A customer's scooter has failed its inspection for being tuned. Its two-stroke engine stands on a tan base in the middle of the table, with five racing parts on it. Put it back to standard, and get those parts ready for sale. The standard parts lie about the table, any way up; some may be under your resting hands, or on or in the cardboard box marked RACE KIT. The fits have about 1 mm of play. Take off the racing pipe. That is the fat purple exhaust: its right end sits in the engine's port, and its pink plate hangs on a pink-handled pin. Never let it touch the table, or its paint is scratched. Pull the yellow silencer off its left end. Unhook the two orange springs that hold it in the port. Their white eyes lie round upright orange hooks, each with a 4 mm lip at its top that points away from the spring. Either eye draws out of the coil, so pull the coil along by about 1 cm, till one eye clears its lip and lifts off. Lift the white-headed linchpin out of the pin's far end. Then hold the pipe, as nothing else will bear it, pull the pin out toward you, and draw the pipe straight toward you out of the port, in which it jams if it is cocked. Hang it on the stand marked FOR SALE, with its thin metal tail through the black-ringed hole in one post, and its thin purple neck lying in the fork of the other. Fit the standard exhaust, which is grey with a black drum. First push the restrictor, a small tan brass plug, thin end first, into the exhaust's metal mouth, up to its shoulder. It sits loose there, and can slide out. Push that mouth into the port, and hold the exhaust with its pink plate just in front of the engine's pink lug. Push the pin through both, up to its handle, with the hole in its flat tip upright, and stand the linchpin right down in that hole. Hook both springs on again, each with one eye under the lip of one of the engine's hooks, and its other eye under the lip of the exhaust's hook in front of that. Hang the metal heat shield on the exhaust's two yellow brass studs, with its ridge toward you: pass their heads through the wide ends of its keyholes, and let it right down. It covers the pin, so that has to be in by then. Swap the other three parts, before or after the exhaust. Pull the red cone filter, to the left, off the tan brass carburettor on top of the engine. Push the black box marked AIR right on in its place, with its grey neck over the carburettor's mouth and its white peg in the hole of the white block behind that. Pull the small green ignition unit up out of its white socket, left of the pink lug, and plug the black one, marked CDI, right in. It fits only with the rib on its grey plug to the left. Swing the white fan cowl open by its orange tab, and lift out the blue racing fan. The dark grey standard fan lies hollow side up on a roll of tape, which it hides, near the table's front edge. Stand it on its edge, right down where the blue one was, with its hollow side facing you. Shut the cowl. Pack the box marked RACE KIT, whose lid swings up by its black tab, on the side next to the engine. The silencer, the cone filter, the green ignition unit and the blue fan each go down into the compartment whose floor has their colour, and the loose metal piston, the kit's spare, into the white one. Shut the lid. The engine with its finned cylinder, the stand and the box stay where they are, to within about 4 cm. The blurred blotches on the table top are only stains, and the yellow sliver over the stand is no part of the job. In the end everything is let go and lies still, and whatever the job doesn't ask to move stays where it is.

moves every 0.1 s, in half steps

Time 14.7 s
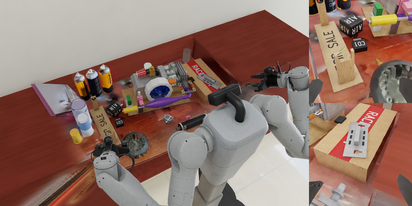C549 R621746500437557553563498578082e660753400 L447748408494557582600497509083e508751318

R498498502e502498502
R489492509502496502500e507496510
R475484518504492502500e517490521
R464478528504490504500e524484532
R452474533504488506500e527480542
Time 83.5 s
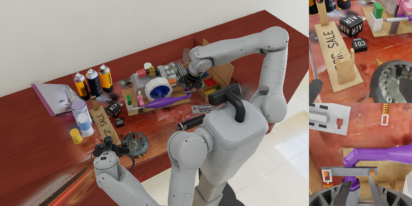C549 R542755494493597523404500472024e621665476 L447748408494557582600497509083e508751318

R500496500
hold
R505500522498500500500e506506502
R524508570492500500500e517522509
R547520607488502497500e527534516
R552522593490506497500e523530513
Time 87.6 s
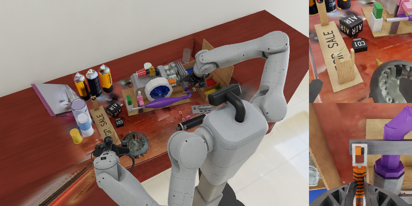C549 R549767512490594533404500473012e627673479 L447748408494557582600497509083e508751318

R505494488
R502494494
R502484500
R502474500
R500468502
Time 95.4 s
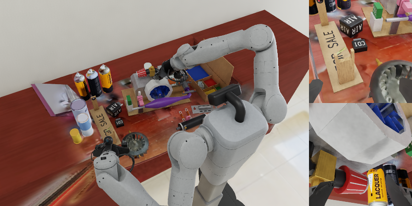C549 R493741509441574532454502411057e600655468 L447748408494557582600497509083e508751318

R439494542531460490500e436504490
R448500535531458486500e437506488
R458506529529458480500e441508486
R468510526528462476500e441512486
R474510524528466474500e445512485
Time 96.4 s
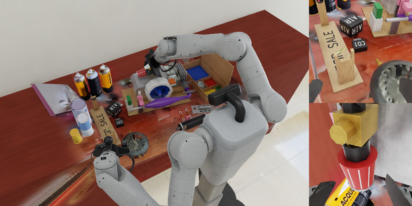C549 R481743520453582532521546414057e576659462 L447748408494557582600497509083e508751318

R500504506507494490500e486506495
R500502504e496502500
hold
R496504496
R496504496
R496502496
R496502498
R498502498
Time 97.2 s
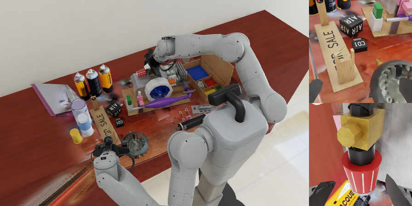C549 R481743521455583534524547415057e574660461 L447748408494557582600497509083e508751318

R498504496
R498504496
R498502498
hold
R496502498
R496502498
R498502498
R498502498
R498502498
R498502498
R498502498
R498502498
R498502498
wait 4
R494510504
R488520507
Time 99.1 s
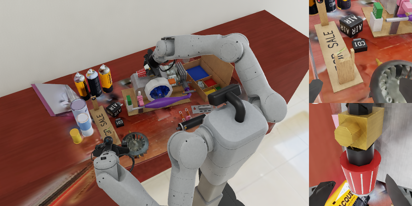C549 R480745521455583533524547415057e573661462 L447748408494557582600497509083e508751318

R487526509
R487524511500500502500
R491518509
R493518510
R489520511
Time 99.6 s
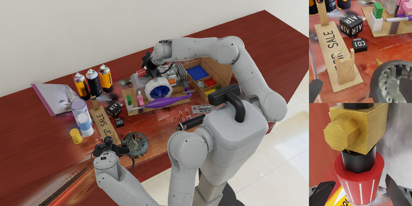C549 R477750523454582533524547415057e571665463 L447748408494557582600497509083e508751318

R489522509
R494516508
R498508506
R500504504500500500460
R500502502500498500460e505506508
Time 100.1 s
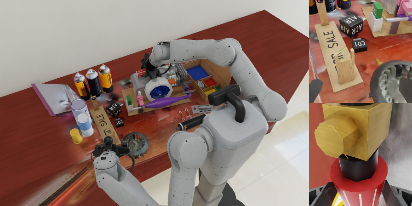C549 R475753524454583533524547415046e569668464 L447748408494557582600497509083e508751318

R502500502500500500460e505504508
R502500502498500500460
R502500502500500500460
R492500500
R484500497
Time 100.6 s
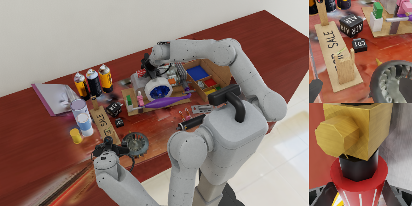C549 R475753524455583533524547415046e569669465 L447748408494557582600497509083e508751318

R478500497
R474500492
R484500495
R488496497
R488496497
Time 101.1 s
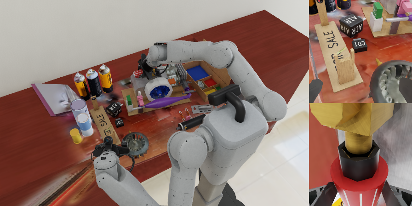C549 R471753523454583533524547415045e566672464 L447748408494557582600497509083e508751318

R488494497e498512506
R488496497e500512508
R488496497
R492496500
R490480497
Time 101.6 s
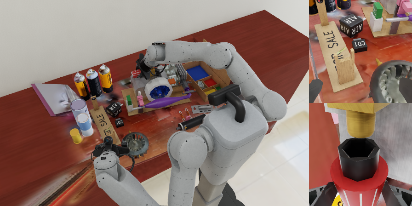C549 R468752522454583533524547415045e565673465 L447748408494557582600497509083e508751318

R488466497
R492470500
R498484504
R500494502
R500496502
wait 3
R502496502500502502490e502498500
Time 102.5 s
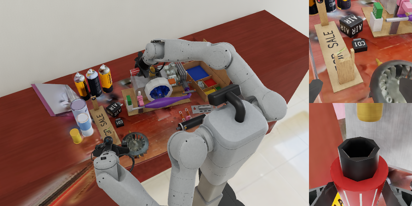C549 R467748522454583533524547415045e565672464 L447748408494557582600497509083e508751318

R502494502496504508490e510492503
R504488504491506515490e520486507
R507478512491512521490e531478512
R513472515488518527490e541472515
R515466513484522533490e549468515
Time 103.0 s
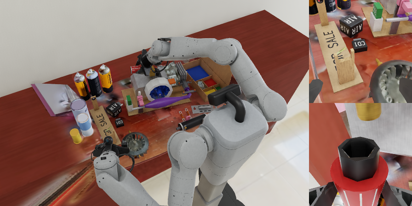C549 R468744524443576531506542409045e572668466 L447748408494557582600497509083e508751318

R525460520482528537490e555464513
R536456526480536539490e563464512
R552456531480542539490e567464510
R566460532478546537490e570466506
R578470531476550533490e570468502
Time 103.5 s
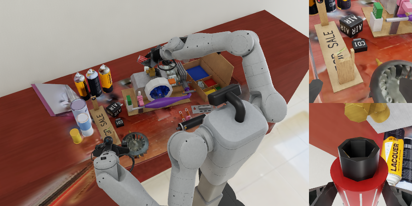C549 R479733531432560542460518410045e588660469 L447748408494557582600497509083e508751318

R588480532476552529490e568474500
R595492522477552523490e566478500
R595502514477550519490e562482498
R588508503477542515490e554486495
R576512497481534509490e544488495
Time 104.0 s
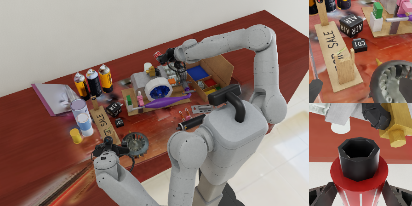C549 R503733535444559558424491435045e602655469 L447748408494557582600497509083e508751318

R560510496486528505490e532492496
R536508494492516503490e520496497
R512500497498506502490e510498499
hold
hold
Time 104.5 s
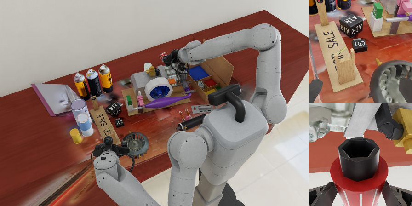C549 R509735534449561560419487443045e606654468 L447748408494557582600497509083e508751318

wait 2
R509502513498506502490e504504504
R534506540494524506490e505510510
R569518576489548509490e507518518
R608536597483566511490e508526525
R646560599475582508490e510534531
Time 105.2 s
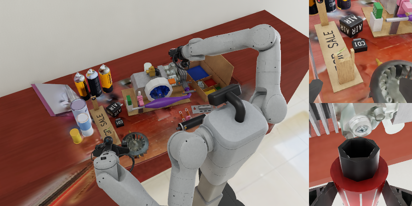C549 R526740550470565570405477481045e608658472 L447748408494557582600497509083e508751318

R675580581468594506490e512540533
R691598548462600506490e514544533
R692606508458598503490e516544531
R672602471456592501490e516544527
R642590445456584501490e515540523
